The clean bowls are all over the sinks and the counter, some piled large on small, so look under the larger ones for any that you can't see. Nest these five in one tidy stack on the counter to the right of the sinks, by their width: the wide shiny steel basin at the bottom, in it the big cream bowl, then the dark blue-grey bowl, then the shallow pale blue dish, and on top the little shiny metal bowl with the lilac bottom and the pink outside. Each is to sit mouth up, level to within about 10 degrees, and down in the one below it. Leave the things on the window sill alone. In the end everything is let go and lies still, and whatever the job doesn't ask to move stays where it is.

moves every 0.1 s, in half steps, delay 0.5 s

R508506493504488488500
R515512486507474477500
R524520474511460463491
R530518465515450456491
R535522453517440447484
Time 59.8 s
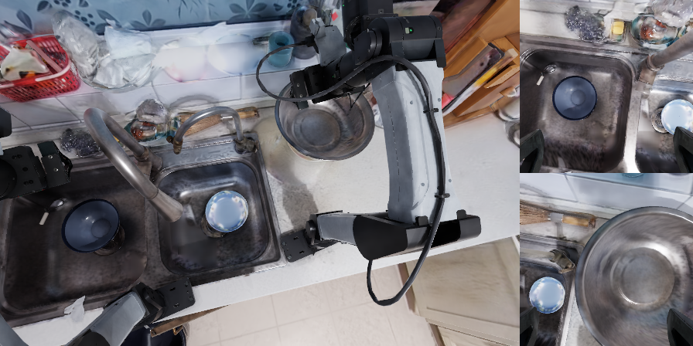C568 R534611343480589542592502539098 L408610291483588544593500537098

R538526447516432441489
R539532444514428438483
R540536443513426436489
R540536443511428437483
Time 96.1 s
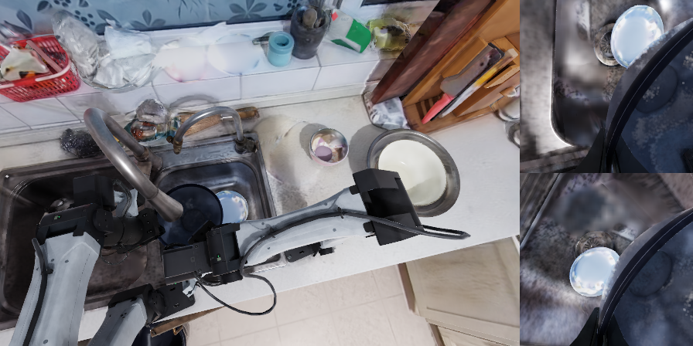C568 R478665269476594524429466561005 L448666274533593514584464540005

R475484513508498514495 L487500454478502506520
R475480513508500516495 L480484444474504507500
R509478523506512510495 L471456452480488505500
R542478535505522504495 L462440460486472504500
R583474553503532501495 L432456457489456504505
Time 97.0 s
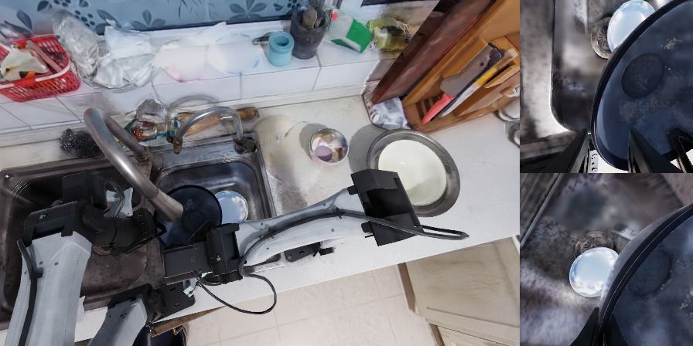C568 R479666269477594525428466561005 L447659272536593513582462543031

R662458582500556493495 L423510458487460501508
R659454574502556496495 L442512462487470498512
R655450568503554498495 L456512466487476498509
R643452559507550496495 L475516471487488498505
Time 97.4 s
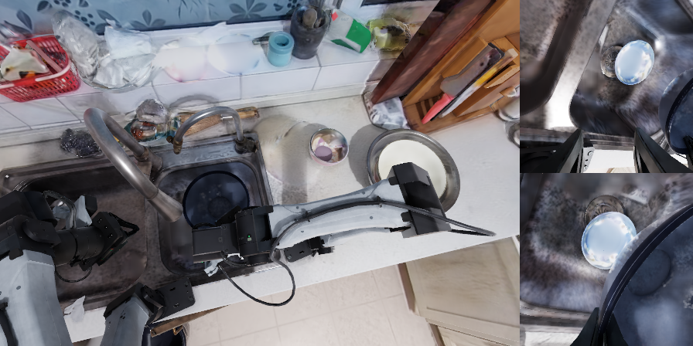C568 R496663279484595527440469574005 L433651269528592528564460566041

R630452552509548495495 L489518474485496498500
R609448544513542494495 L495522477485500498500
R591444546516538495495 L495522477483500499500
R582440546520532498495 L497522476483500499500
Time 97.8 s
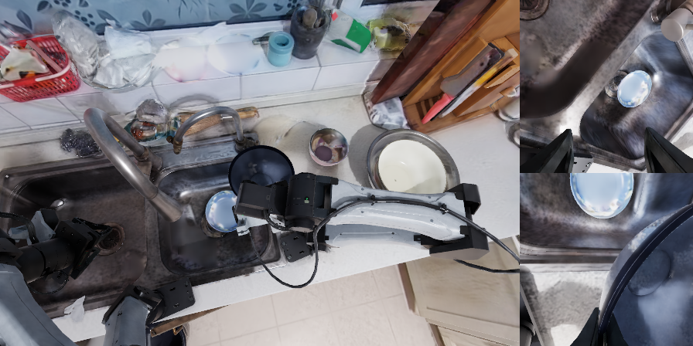C568 R519655292492595529470470590005 L421649266520591536547459578057

R581438549522532498495 L497522476482500497500
R583434553527530495495 L497522476483500499500
R582430558531528493495 L497522476483500499500
R591426562534528491495 L497524476482500497500
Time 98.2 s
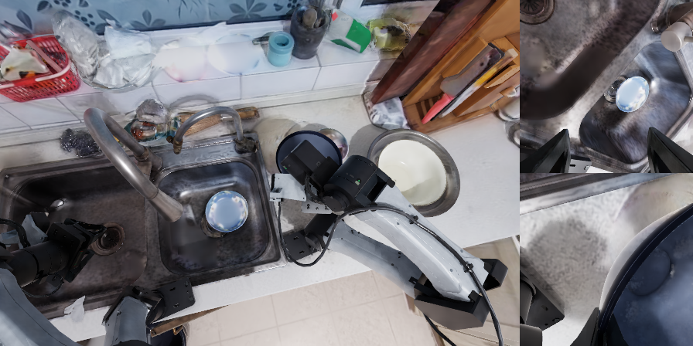C568 R541650300506595531504469595005 L419649266519591538544458579059

R605422565535532488495 L497524476482500497500
R632432563534542487495 L497524476482500497500
R653438564536550486495 L496524474483500499500
R667472563532554490495 L496524474483500499500
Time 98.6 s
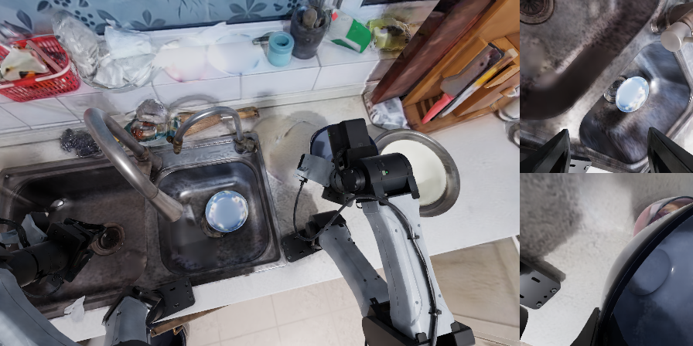C568 R555645303516594530528467590005 L419649266518591538544458579059

R673496562526554493495 L497522476483500499500
R650526559524544497495 L497520476483500499500
R630542552522538498495 L497520476483498499500
R591546543522526494495 L497520476484500500500
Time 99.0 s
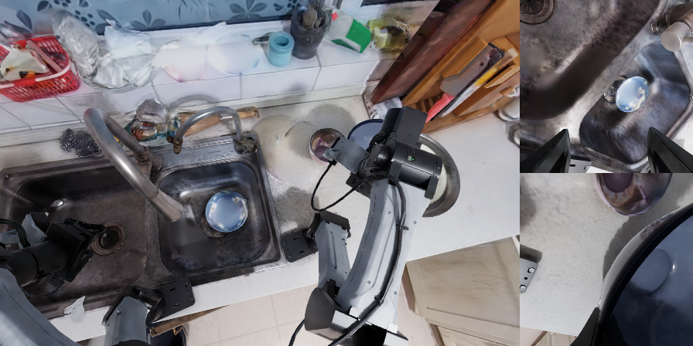C568 R574639306528592527555462574005 L419649266519591538544458579059

R563552534519518493495 L497520476484500500500
R532546523515508493495 L497520476484500500500
R515538517511504496495 L497520476484498500500
R517512520514502492495 L497520476484500500500
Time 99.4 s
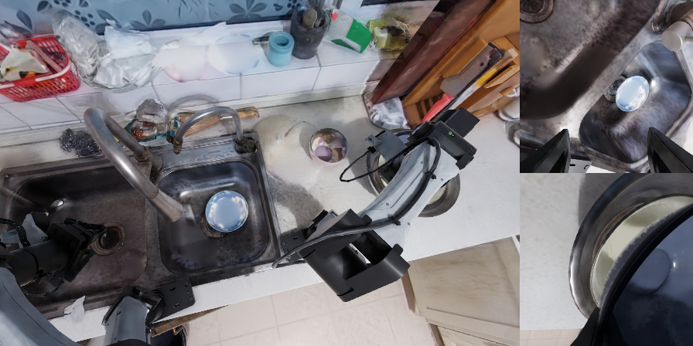C568 R597647309529595514578468553005 L419649266519591537544458579059

R522492524514502489495 L497520476484500500500
R525482527516502488495 L497520476484500500500
R525480527516502488495 L497520476484498500500
R523480523516502488495 L497520476484498500500
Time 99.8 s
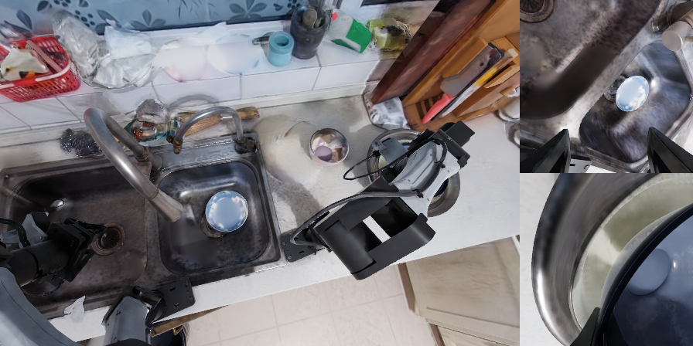C568 R602660309525596510584473546005 L419649266519591537544458580059

R521480523514502489495 L498518478486500499500
R521480523514502489495 L499518479487500498500
R521480523514502489495 L499518479487498498500
R521480523514502489495 L499518479487498498500
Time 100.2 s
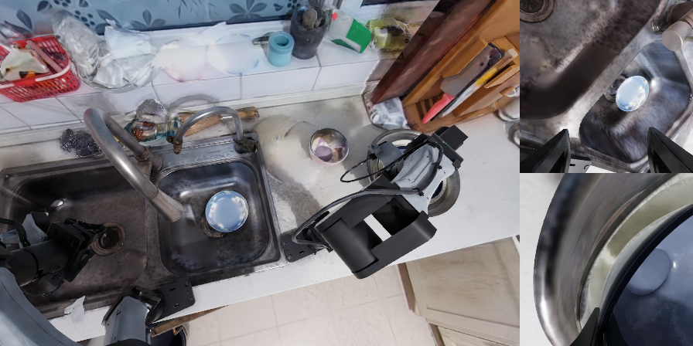C568 R602662309525596509585474546005 L419649266519591537544458580059

R521480523514502489495 L500516481487498498500
R521480523514502489495 L500516481487498498500
R519482519513500490495 L500516481487498498500
R515484514511500491495 L500516481487498498500
R511486510508500493495 L500516481487498498500
R508488505506500494495 L501516483489498497500
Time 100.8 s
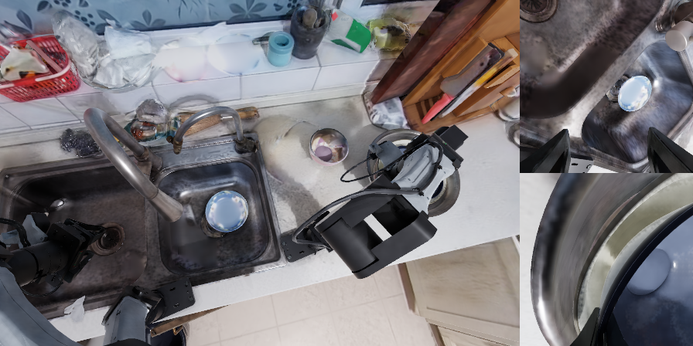C568 R602662309525596510585474546005 L419649265519591536544460580059

R505488504504500495495 L502514487492498498500
R505488504 L502510492
R505488504 L501506495
R505488504 L501504495
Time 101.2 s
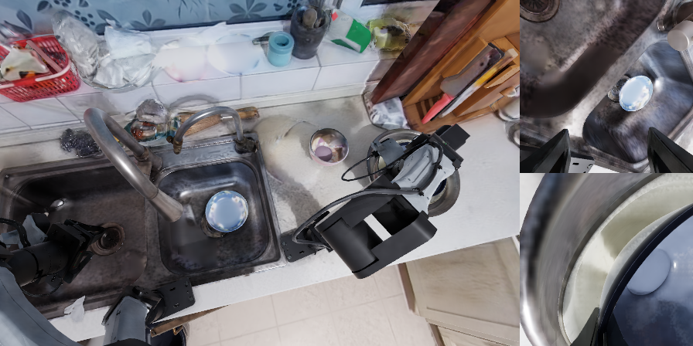C568 R604661311527595513584470545005 L419650265518592535544461581059

R505488504 L502504496
R505488504 L502504496
R505488504 L502504496
R504488502 L502504496
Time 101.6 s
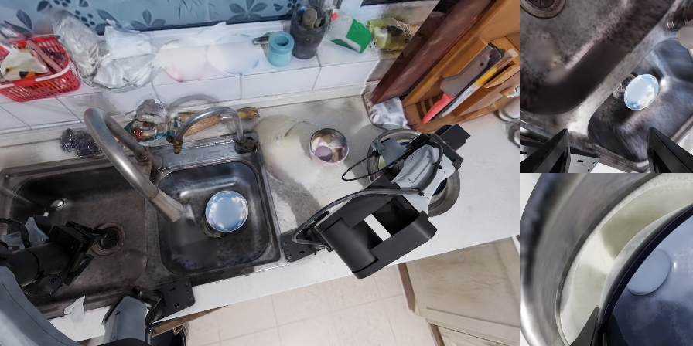C568 R604661311528595514584469544005 L419651263518593532544463582059

R504490502 L502504496
R504492502 L502504496
R504496502 L502504496
R504496502 L501504497
R504496502
R504496502
R504496502
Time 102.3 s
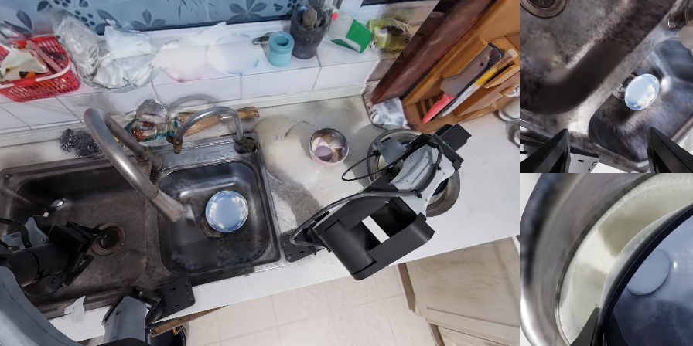C568 R604661311529595515584468544005 L419651263518593531544464582059

R504496502
R507504508504496500495
R507512512506494499495
R506532510505492501495
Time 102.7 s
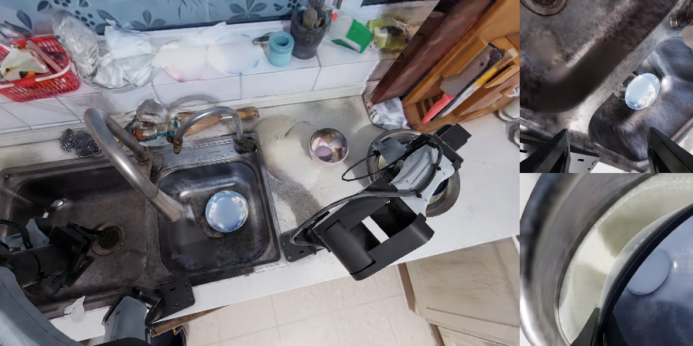C568 R604660311529595515584468544005 L419651263519593531543464583059

R501552506504492502495
R491560496498492508495
R487558489495494510495
R490538495496494509495
R495524499499496505495
R483526491494496513514
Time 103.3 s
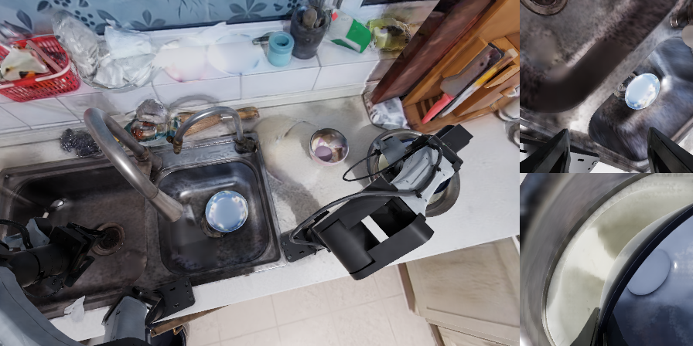C568 R606661313530593519583464543005 L419652263519593531543464583059

R471536483487496522506
R470536481486496523507
R468536482485496521500
R466534483486494520500
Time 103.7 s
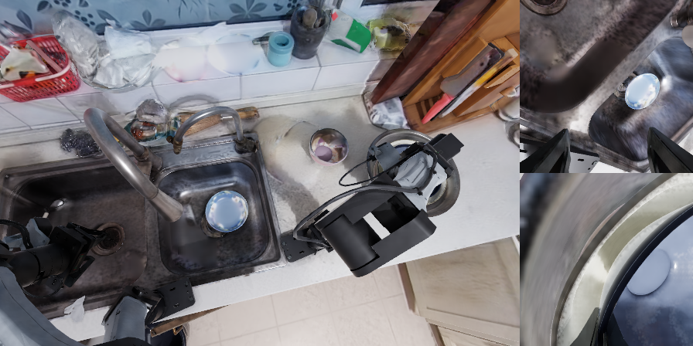C568 R604667312527594518584467544005 L419652263519593531543464583059

R465534481486494520500
R466534478486496520500
R465534481486496520500
R447516467482496525500
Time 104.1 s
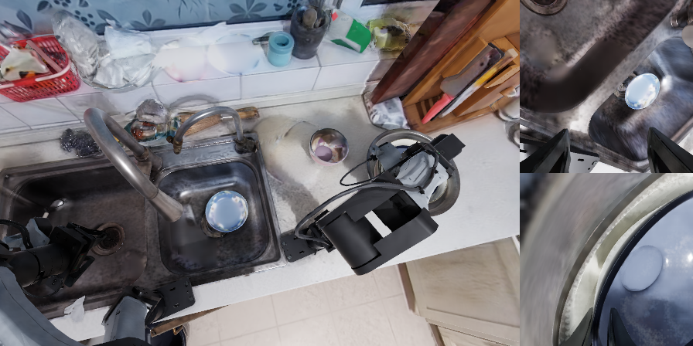C568 R605667312527594518584467544013 L419652263519593531543464583059

R427500453476498531500
R413472449474498527500
R405450450476500522500
R383446465479496515500
R363456471478494513500
R342498467475490513500
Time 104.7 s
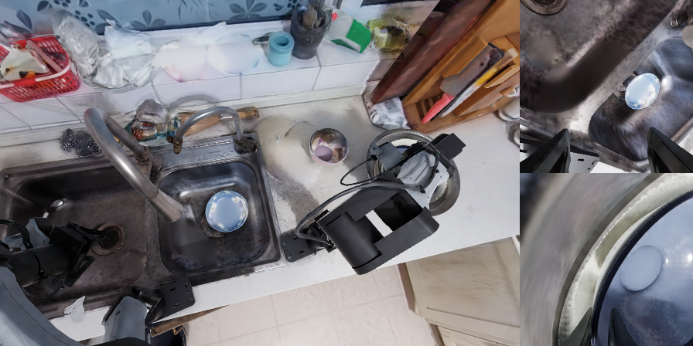C568 R605667312527595518584468544013 L419652263519593531543464583059

R342530455472492512500
R355558442470494511500
R373576432467498508500
R391576432470500504506
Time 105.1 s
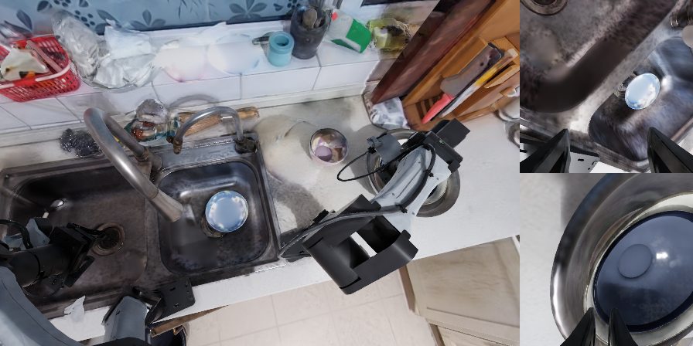C568 R596653313528594520581465547013 L419652263519593531543464583059

R403568437475500501506
R414562442482500497505
R420562448484500493500
R422562452490498492500
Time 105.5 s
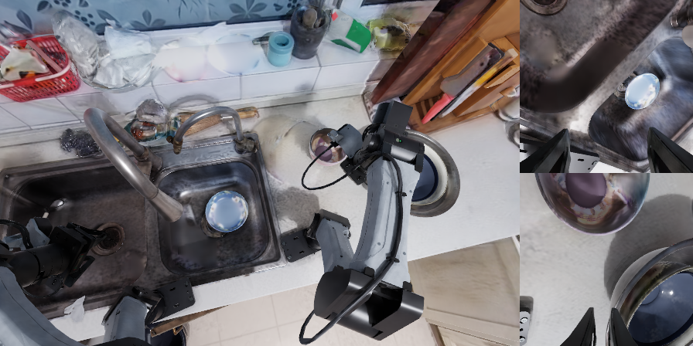C568 R571651316524593528572464559013 L419652263519593531543464583059

R423562458497498490500
R420566457501496490500
R419568455505494490500
R414568447513492490506
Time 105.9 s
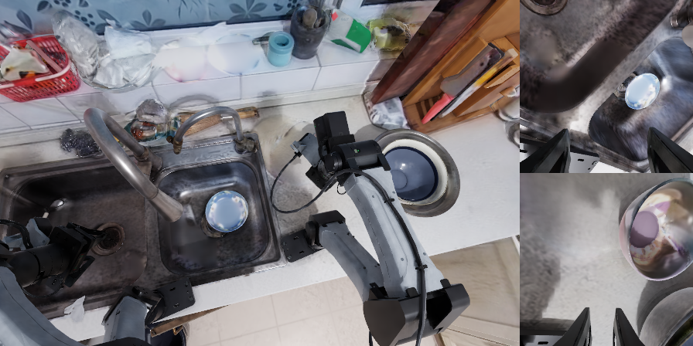C568 R550657314516594530565467568020 L419652263519593531543464583059

R409568445518488491506
R412578443520486490505
R417584447521488492500
R440600455519490489500
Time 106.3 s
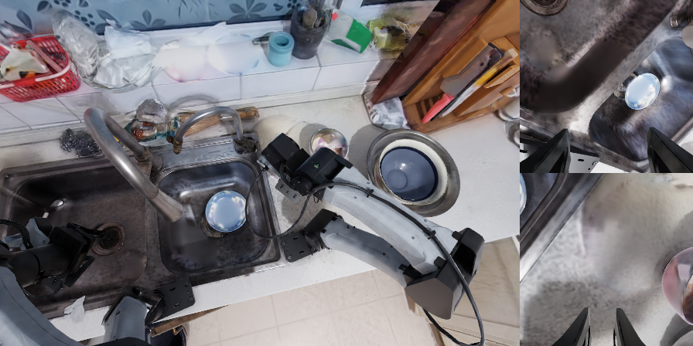C568 R533662311508593535557467575020 L419652263519593531543464583059

R456610461518490484500
R471612471515492479500
R480612475514494477500
R489602474507496473500
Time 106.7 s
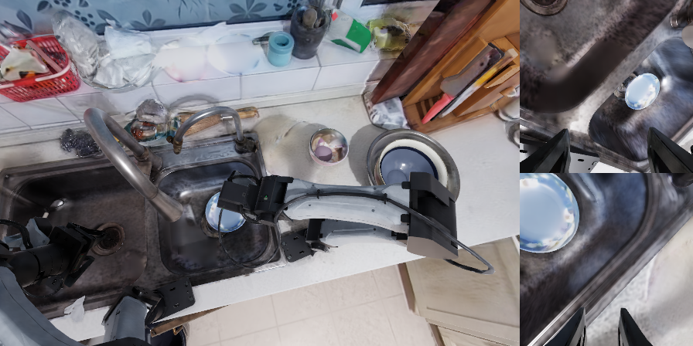C568 R508673300499591541543463582027 L419652263519593531543464583059

R492594472503498470500
R501586474502500464500
R511582472500500458500
R518574475498502454500
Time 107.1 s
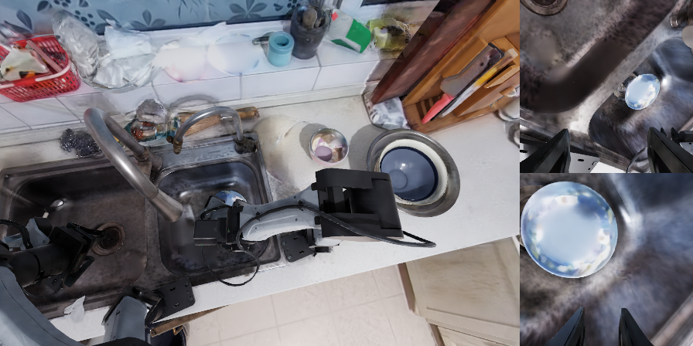C568 R496690291498589545536459584028 L419652263519593531543464583059

R523566479498502454500
R530552489499502459500
R539542495501500460500
R559530502502500461500
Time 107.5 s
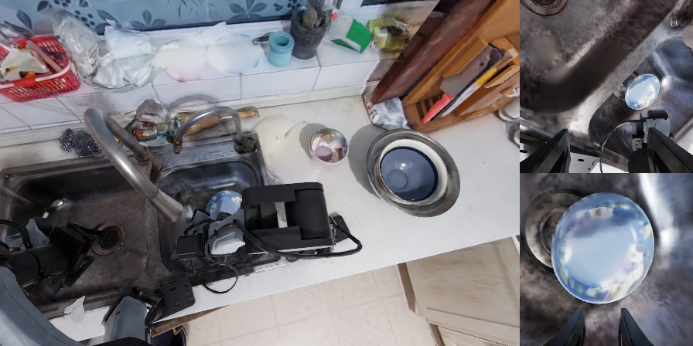C568 R485703286501589545532457585028 L419652263519593531543464583059

R574524507505500462500
R587520508507500461500
R588520510507500461500
R588520510507500461500
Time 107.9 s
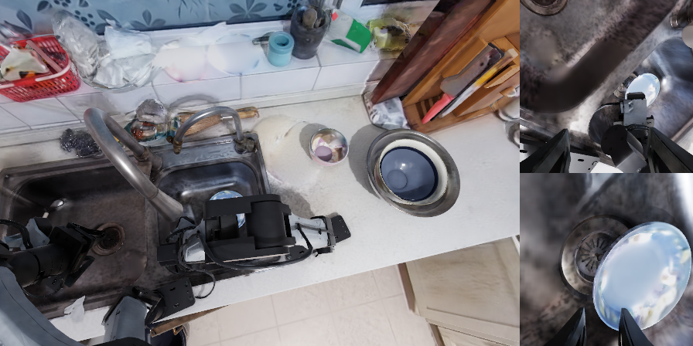C568 R474712282505591541531459586028 L419652263519593531543464583059

R585520509506498464500
R583520510506498464500
R583518510506498464500
R582518509506498464500
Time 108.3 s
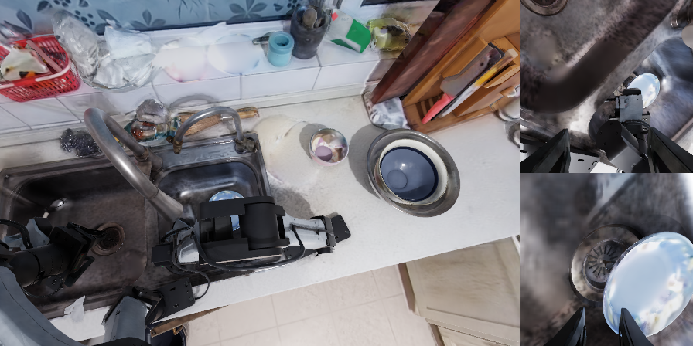C568 R472713281505591540531460586028 L419652263519593531543464583059

R582518509506498464500
R582518509506498464500
R582518509506498464500
R583518510506498464500
R578516509505498466500
R565508507504498472500
R552504506504498476500
R548502506504498479500
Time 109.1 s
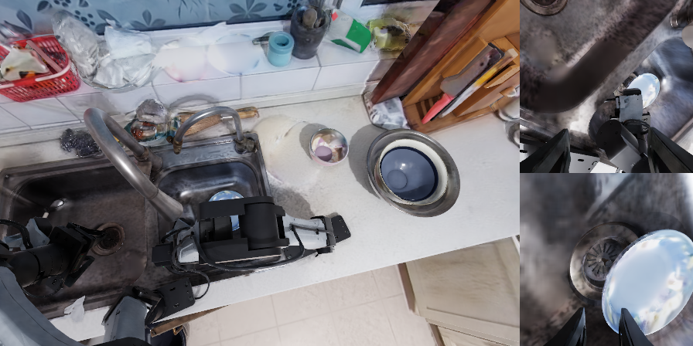C568 R472713281506591540531460586028 L419652263519593531543464583059

R548502506504498479500
R546502507504500479500
R546502507504500479500
R546502507504500479500
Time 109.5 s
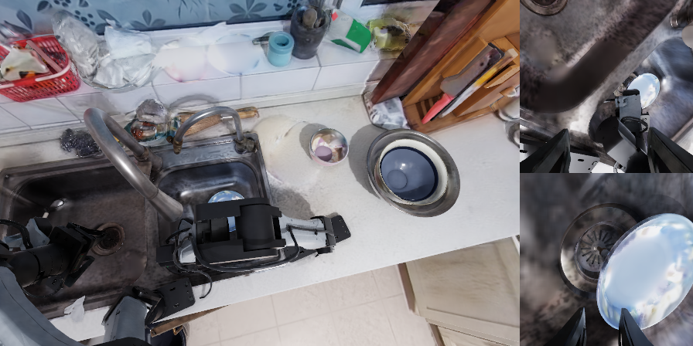C568 R476715281512590541528457586028 L419652263519593531543464583059

R546502507505500481500
R545502505505500481500
R541502506504500484500
R536502506502498485500
R536502506502498485500
R536502506502498485500
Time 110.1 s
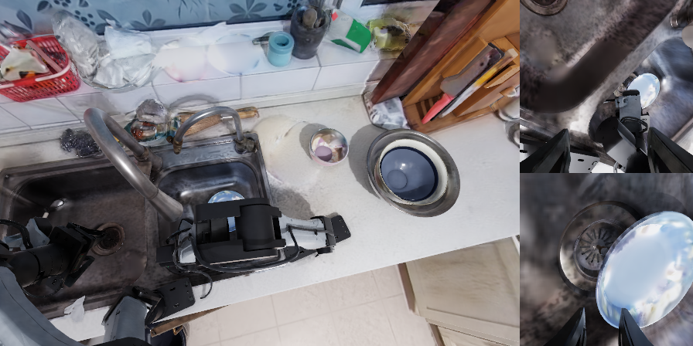C568 R477715281513590541528457586028 L419652263519593531543464583059

R527512510505498490500
R518522515506498494500
R516538518506498494496
R514546524508496493500
R518542522508496490495
R518532522508498490500
R513514518508498493500
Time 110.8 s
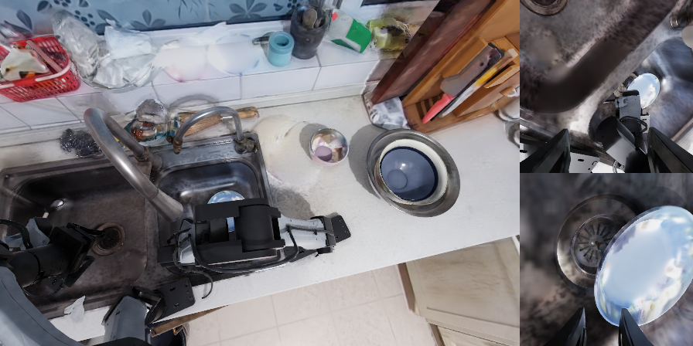C568 R478715281514590542527456586028 L419652263519593531543464583059

R508504516506498494500
R508498516506498494500
R509498515506498494500
R514498515508498493500
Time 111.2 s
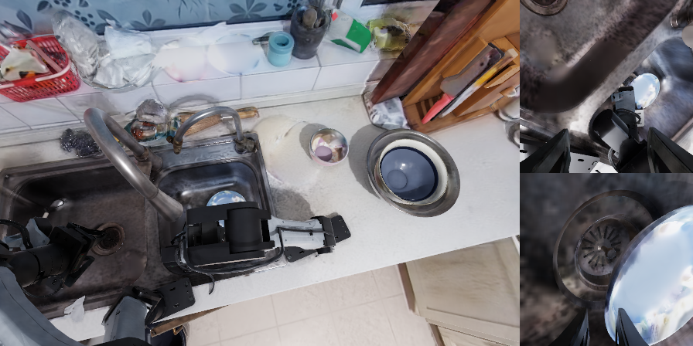C568 R479723282515590542526456586023 L419652263519593531543464583059

R515498514506496491500
R515496514506496491500
R515496514506496491500
R515498514506498491500
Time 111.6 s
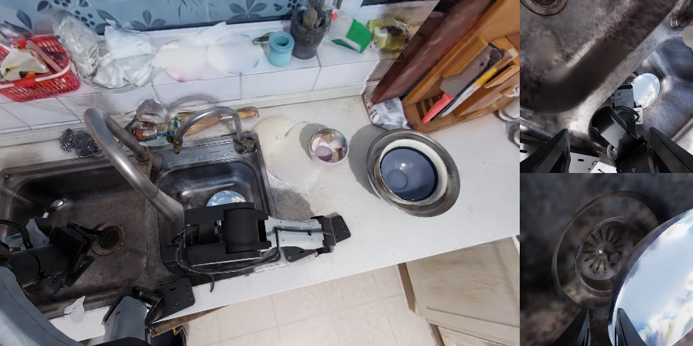C568 R479724282515590542527456585022 L419652263519593531543464583059

R515498514506498491500
R515496514506496491500
R517498516506496491500
R517498516506496491500
R518498515506498491500
R518496515506498491500
R518496515506498491500
R518496515506498491500
R518496515506498491500
R518496515506498491500
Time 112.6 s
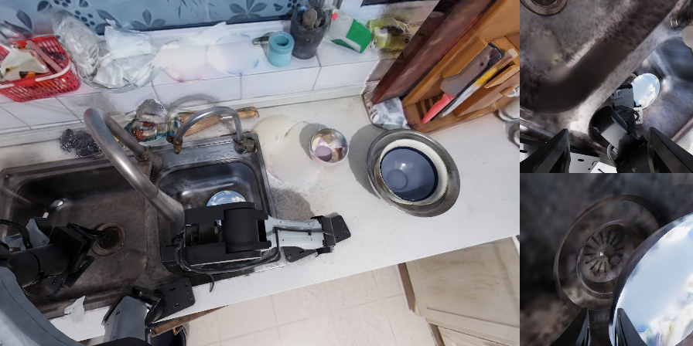C568 R478724282514590542527456586022 L419652263519593531543464583059

R518496515506498491500
R518496515506498491500
R517498513506498491500
R518498510504498491500
R516500507502498492500
R515500505503498493500
R512500504501498495500
R513502502501498495500
R513502502
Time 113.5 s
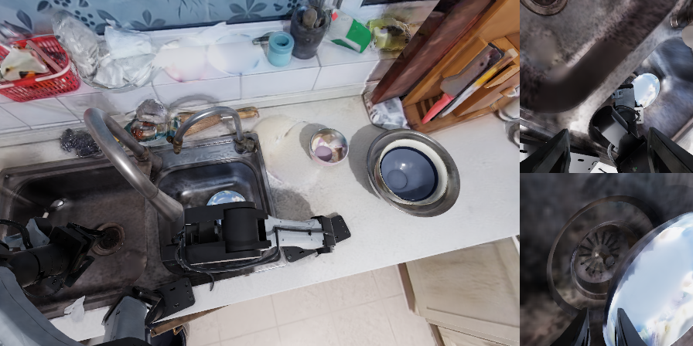C568 R478724283514589543527454585022 L419652263519593531543464583059

R513502502
R513502502501500495478
R513502502501500495478
R513502502501500495493
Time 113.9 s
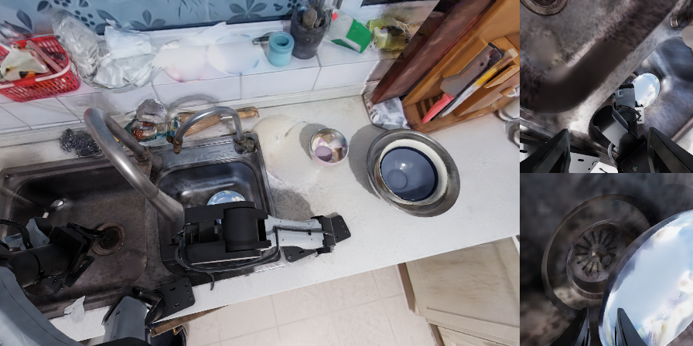C568 R479724284515589544526453585022 L419652263519593531543464583059

R512502500
R513502502
R513502502
R524474509505498490496
R536448518511496484496
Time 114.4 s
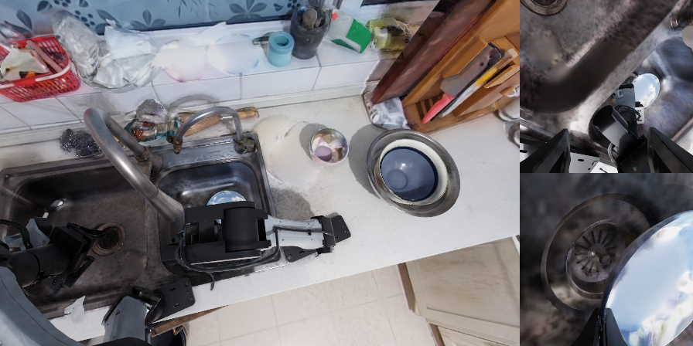C568 R479724284515588544526453585004 L419652263519593531543464583059

R535418519518490487496
R519390516524484493496
R497368518529478501496
R487362517533472504496
R501360521535472500496
R519358524535474495496
R542354526531480493496
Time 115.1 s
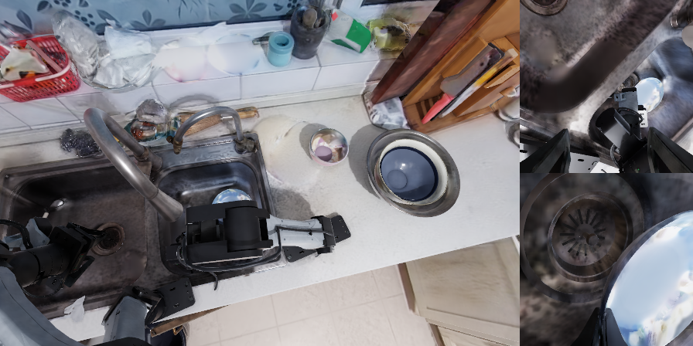C568 R484722285520587546523451584004 L419652263519593531543464583059

R556350527525486492496
R586356530514500489496
R608364533505510485496
R635376538500518484496
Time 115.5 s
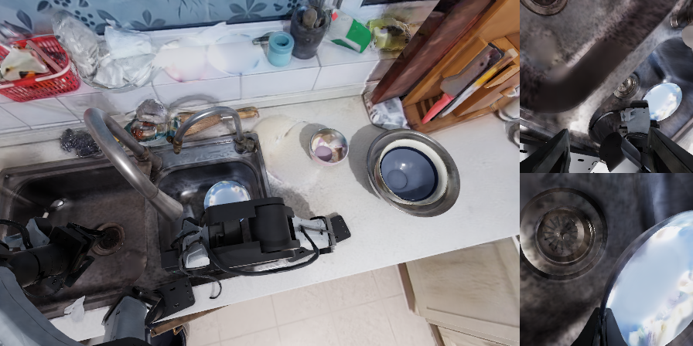C568 R482703286512581557515442580004 L419652263519593531543464583059

R651386542495524484496
R663404546490524483496
R666416547487522482496
R664430548483518484496
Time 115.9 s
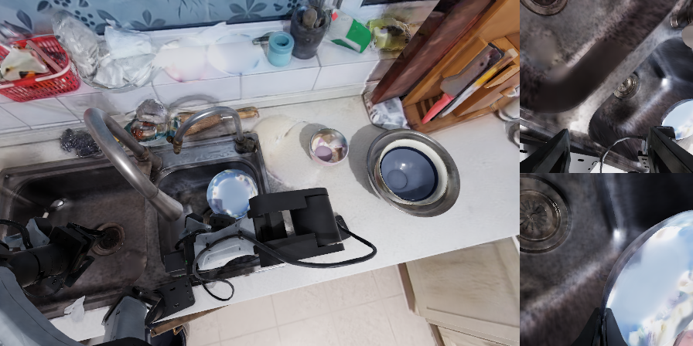C568 R489683288510577563511437577004 L419652263519593531543464583059

R658438549481516488496
R649446546481516493496
R638452543482514494496
R614460538487510498496
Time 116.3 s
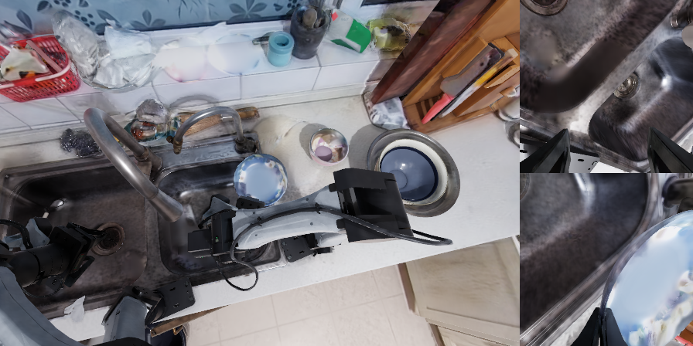C568 R509667295518579558519439577004 L419652263519593531543464583059

R594464536492506502496
R579464534498502504496
R569462538503500505496
R564458541509500506496
